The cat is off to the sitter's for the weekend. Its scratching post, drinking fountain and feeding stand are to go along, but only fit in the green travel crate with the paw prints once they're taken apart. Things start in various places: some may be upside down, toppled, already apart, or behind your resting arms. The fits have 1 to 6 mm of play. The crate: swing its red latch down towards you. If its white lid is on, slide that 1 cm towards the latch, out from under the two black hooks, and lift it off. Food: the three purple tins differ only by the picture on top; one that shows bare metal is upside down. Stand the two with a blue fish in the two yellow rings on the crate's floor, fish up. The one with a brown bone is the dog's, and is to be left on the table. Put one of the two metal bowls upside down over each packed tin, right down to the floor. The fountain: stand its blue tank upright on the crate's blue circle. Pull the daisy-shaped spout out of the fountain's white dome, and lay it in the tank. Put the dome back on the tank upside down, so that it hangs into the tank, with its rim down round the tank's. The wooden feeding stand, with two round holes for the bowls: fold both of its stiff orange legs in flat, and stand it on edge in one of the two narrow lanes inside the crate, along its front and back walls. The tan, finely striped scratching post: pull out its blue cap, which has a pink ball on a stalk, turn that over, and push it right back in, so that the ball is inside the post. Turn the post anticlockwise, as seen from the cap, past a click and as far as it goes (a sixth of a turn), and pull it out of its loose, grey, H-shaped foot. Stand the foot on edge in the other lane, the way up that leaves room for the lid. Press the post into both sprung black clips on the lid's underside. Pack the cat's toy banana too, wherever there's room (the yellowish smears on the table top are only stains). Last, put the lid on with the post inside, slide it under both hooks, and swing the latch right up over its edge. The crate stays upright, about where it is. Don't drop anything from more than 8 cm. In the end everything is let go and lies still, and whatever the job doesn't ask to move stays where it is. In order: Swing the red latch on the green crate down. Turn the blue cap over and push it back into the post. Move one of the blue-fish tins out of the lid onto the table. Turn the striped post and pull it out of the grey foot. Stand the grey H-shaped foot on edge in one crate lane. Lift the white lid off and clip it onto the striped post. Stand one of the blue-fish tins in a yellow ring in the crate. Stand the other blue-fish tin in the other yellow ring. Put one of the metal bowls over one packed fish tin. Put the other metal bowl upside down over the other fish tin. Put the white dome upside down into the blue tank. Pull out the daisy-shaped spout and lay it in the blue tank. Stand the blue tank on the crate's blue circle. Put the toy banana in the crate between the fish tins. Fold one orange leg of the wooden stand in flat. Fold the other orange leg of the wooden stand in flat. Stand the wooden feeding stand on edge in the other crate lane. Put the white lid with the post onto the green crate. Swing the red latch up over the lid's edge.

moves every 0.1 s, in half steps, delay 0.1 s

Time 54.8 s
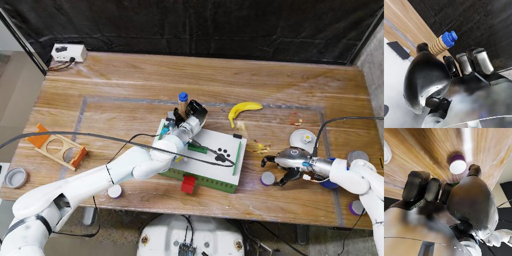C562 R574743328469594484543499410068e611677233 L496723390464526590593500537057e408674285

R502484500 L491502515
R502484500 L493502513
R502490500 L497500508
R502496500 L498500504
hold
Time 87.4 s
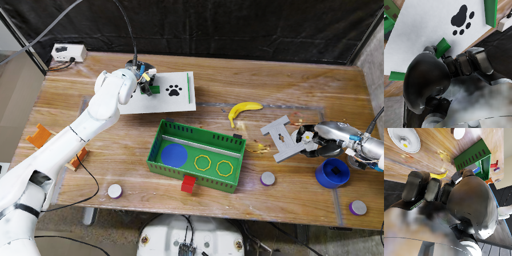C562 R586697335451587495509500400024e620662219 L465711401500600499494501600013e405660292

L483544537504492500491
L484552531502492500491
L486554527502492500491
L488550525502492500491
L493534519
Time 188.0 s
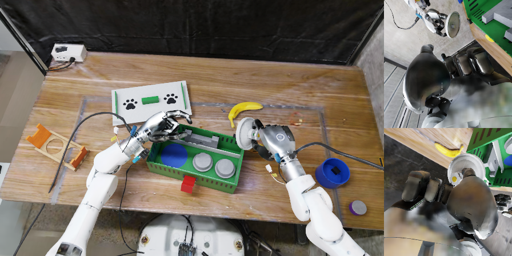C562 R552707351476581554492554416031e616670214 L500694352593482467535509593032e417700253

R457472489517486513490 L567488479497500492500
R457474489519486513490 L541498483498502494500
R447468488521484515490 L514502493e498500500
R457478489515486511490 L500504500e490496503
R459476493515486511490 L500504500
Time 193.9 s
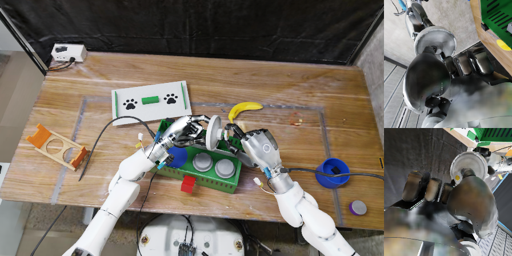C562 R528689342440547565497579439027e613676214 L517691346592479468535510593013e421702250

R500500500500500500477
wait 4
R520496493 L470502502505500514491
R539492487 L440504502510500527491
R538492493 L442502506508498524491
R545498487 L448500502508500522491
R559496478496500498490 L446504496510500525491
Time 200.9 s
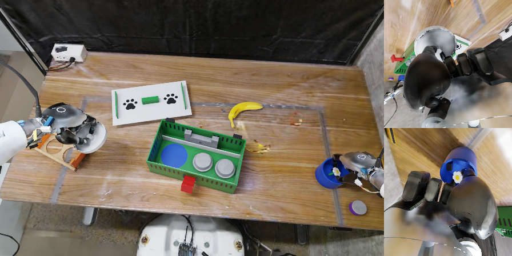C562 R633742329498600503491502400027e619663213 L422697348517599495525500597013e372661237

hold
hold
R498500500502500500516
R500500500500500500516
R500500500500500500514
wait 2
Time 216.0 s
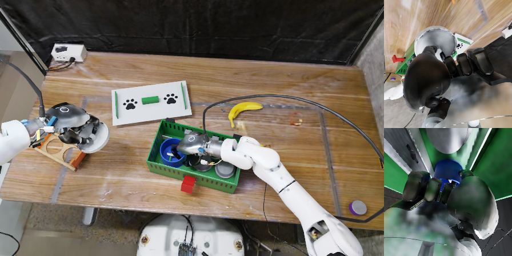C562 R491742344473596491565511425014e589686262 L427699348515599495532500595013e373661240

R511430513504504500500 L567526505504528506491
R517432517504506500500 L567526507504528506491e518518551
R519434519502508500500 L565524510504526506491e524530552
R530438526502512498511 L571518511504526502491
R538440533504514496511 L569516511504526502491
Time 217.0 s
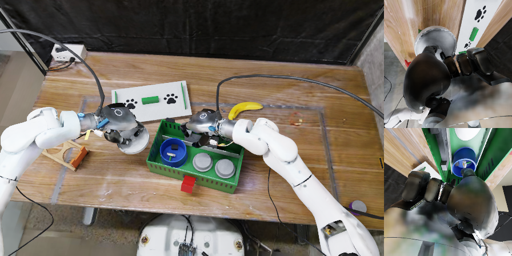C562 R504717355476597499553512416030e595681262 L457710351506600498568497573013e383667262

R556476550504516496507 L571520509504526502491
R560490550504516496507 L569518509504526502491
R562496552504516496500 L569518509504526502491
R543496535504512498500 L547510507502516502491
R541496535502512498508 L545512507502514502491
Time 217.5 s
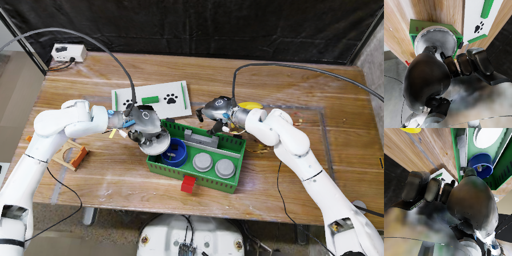C562 R516714366480598505542513410036e597678263 L472715352504600500582497557013e393671275

R549498543502512496508 L551520507504520504491
R562498552504516496500 L564524504504524502491
R545494537504512498500 L544512505502516500491
R543496535502512498507 L526524504500508500491
R551498543504514496507 L516542505500506502491
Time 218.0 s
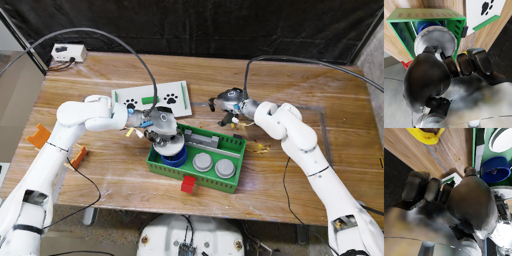C562 R526715374483598508534513407045e598676264 L482720354501600503589497545013e402672282

R562496552504516496500 L518554499500506502491
R541496535502510498500 L514534497
R541496537502510498507 L508538495e500498502
R549496545504514496507 L502554496e498500500
R558496552504516496505 L492570497
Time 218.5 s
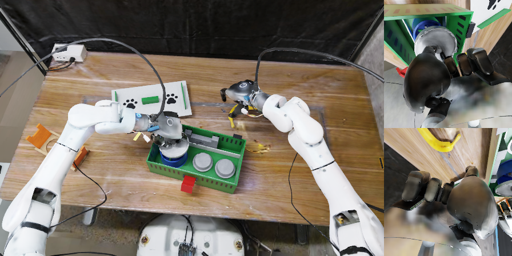C562 R539715385488599512523515404053e598674266 L485732354501600504591497542013e405674283

R534496534502510498500 L494546498
R534502534502510498506 L500520494
R543508541504512498506 L504504496
R555512546504516496500 L500502498
R551524543504518496500
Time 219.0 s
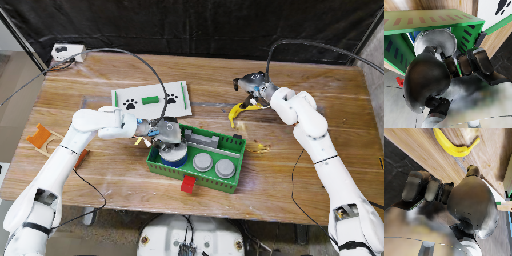C562 R551716395492598516513517402059e596673269 L484737354500600504590498543013e405674283

R543536541504516496500 Le492488505
R537542536502514496500 Le492488505
R534550530502514498500 L496502500
R530554530502514498500
R528560524502514496500
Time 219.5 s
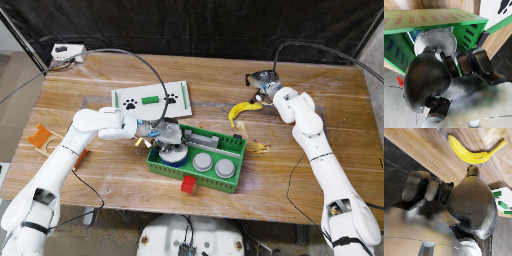C562 R562726404498598520500520402059e593674272 L484738353500600503591498542013e404673283

R515544515500510498500
R505538508500506500500
R504536506
R504536504 Le494488506
R502532502500502498500 Le494488506
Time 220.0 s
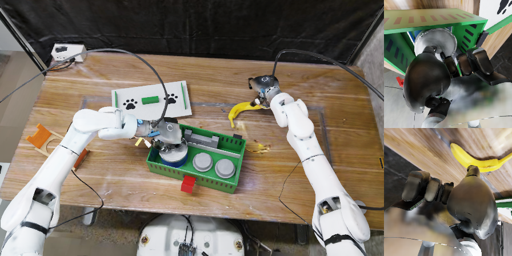C562 R565736407500598520496520402059e589676274 L485737353501600503590498543013e404673283

R502524504
R498518502
R502518502
R500514502500502500500
R500516502
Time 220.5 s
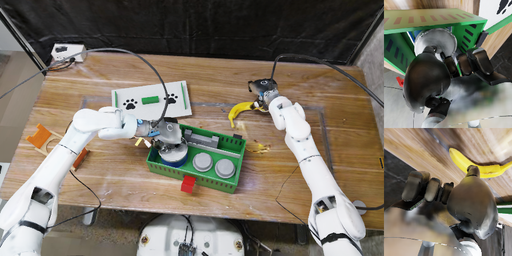C562 R565740407502598521494521402059e587676274 L484737353500600503590498543013e403672283

R500516502
R500512500
hold
hold
hold
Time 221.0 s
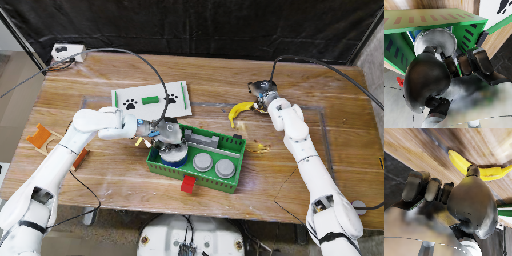C562 R565742408501598520494520402059e586676275 L484737353500600503590498543013e403672283

hold
L500506498
L500512496500502498491
L498512496
L496516494
L498518494
L500516494
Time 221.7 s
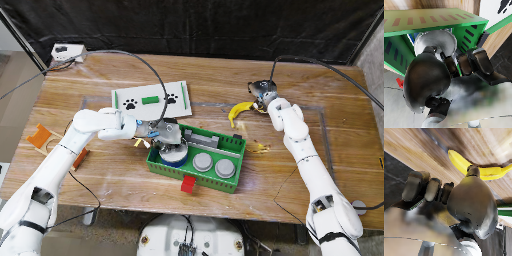C562 R565742408501598520494521402059e586676275 L484739354502600504591497542013e403672283

L500512496
L502506496
L500506496
L500504498
L502504498
L502504498
L500504498
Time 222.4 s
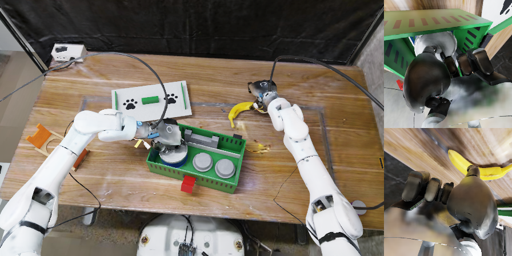C562 R565742408501598520494521402059e586676275 L484740353502600503591497542013e403672283

hold
L500500500
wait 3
L500500500500500500521
L500500500500500500521
L500500500500500500515
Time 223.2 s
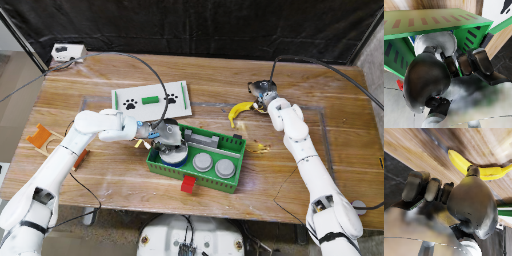C562 R565742408501598520494521402059e586676275 L484740353501600503591497542025e403672283

hold
hold
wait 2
R500494500493504490500 L500470500
R498486502487506483500 L500440500
R486478507489504485500 L496434506
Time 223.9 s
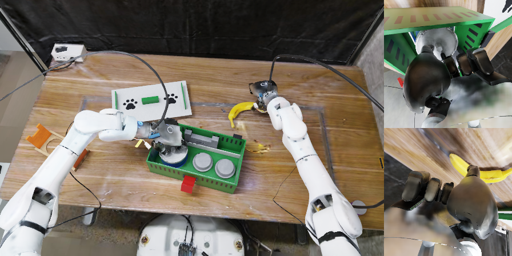C562 R567743407508599515492515401059e584675277 L485736352502600502591498542027e402672283

R485470509489504481500 L481434513504492500500
R488472505484506477500 L469432512502486502500
R484476507489502485500 L473452510502488502500
R487476511491502485500 L459466511500482502500
R498480504487506479500 L442468508498472502500
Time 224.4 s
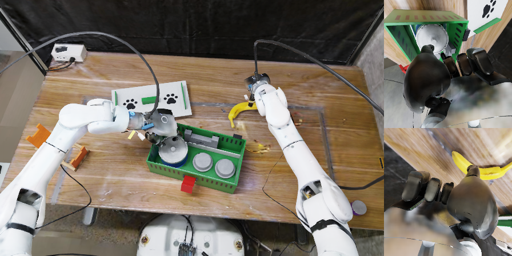C562 R565738408525597503490506401059e578670284 L480722353501600502587498550027e396668280

R490480505489504483500 L445474510500474504500
R487506509493500490500 L444478508500476502500
R496540506496502494500 L438476506498470502500
R500544498496502494500 L440480508498474504500
R496522496 L442484506498476502500
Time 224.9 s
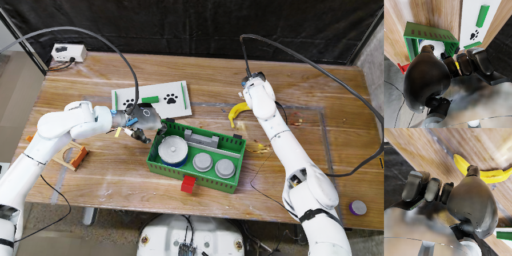C562 R564743408534594496487500401059e570666289 L466716356499600501572500569027e386665271

L434486509498470502500
L439492510498474504500
L440496506498476502500
L434498507498470502500
L438498508498474504500
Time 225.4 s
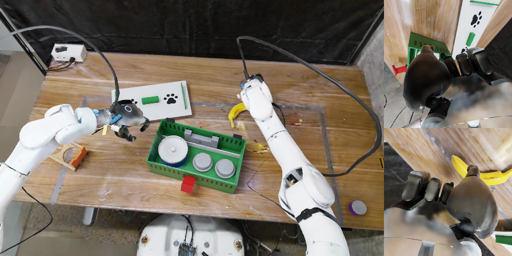C562 R564743408534594496488500401059e569666290 L452714359498600498553503584027e380661263

L440500506498476502500
L432500507498472502500
L438500506498474504500
L440500506498474504500
L434500509498470502500e492506470
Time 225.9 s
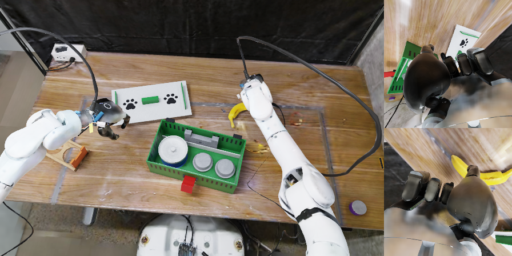C562 R564743408534594496488500401059e569666290 L439714360496600496536505593027e375657257

L440500508498476502500e498516476
L444498506498476500500
L434498509498470502500
L440498508498474502500
L442500506498476502500e503520486
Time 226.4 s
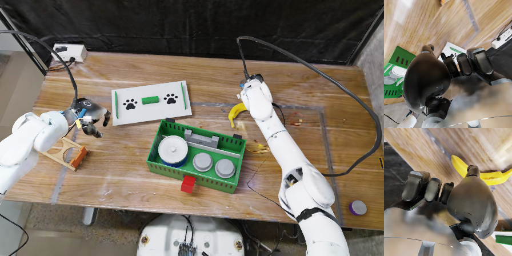C562 R564743408534594496488500401059e569666290 L424714363496600493513507599027e374658252

L432500509498470502500e507528485
L445498510500474500500
L445496510500474500500
L433498511498470502500
L442498508498474502500
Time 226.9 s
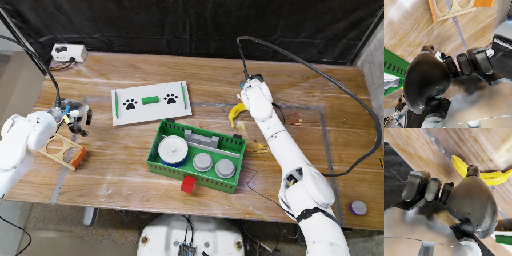C562 R564743408534594496488500401059e569666290 L407714365496599490487509599027e375661249

L443498510498476502500e506516502
L433496513498470502500e508518505
L445494512500474500500
L445492514500474500500
L435496513498470502500
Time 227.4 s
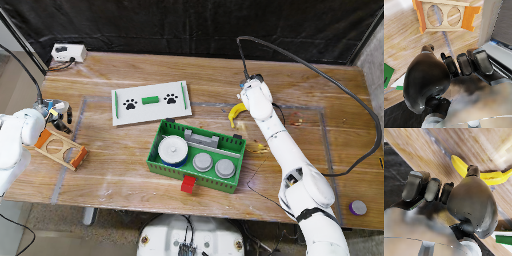C562 R564743408534594496488500401059e569666290 L393715367497599488465511593027e376663250

L445496512500476502500
L447496512500476502500
L435500513498470502500
L445498512498474500500
L449502512498474500500
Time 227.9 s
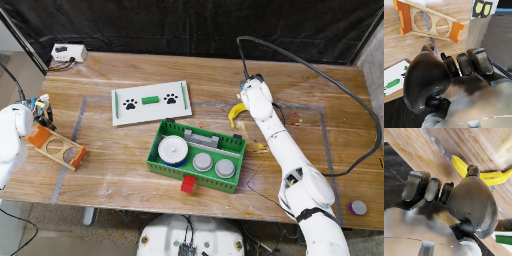C562 R564743408534594496488500401059e569666290 L379715369498599485446511583027e377663254

L437508512498470502500
L451510511500476502500
L453516511500476502500e508494526
L443524512498470502500e510494533
L449518510498474502500
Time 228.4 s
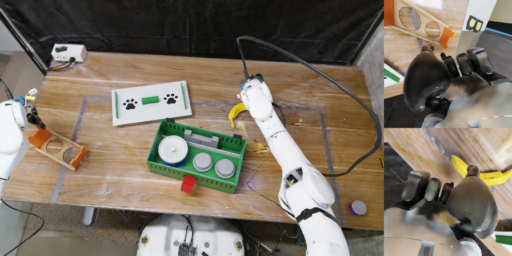C562 R564743408534594496488500401059e569666290 L364720371500599483426511566027e380664260

L453518511498476502500
L453524511498474500500
L455528509498474500500
L470526508500484500500
L486526507500492500500
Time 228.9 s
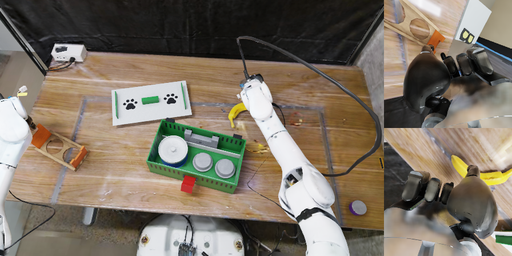C562 R564743408534594496488500401059e569666290 L353726373502598482414511551027e384665268

L492526503
L494522502500496500500
L492516503
L494514502e500496506
L494512502502496500500
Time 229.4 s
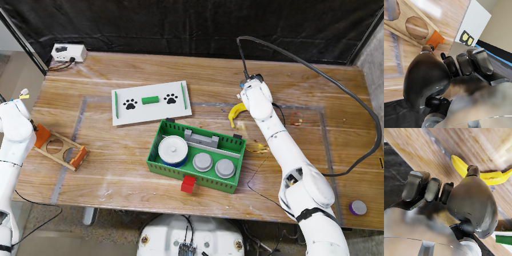C562 R564743408534594496488500401059e569666290 L352732373504598482413512549027e386667270

L490510501
L490510501
L496508502
hold
hold
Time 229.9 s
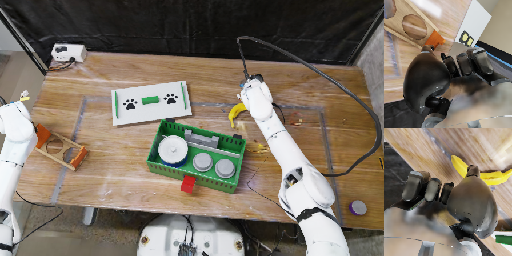C562 R564743408534594496488500401059e568666290 L351734373503598482412511547027e386667270

hold
hold
R504516500500502502500
R508532499500506502500
R508536497498506500500
R500524498
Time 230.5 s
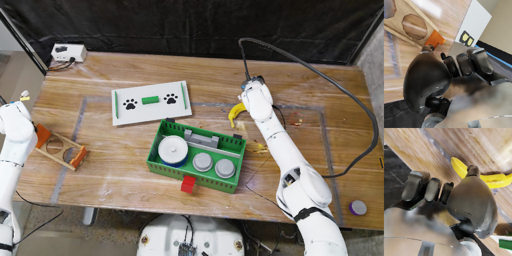C562 R566748408534594495484500401059e566666290 L351734373503598483412511547027e387667270

R494516500
R494516500
R496518498
R496516498
R496514500
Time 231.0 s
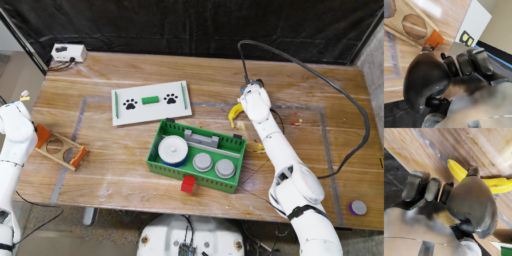C562 R566751408534594495484500401059e562665292 L351734373503598483412511547027e387667270

R496516500
R494514498
R494506498
R496502500
R498500500500500502460
